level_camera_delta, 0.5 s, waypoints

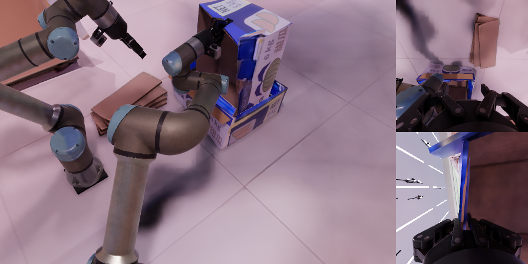R 118 540 1012, 70 -13 70, 3 99 15, 19. L -229 583 892, 36 88 31, -64 -1 77, 88. Camera 1009, 0 76 64, 100 0 0

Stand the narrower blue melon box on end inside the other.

R501509501500500500481
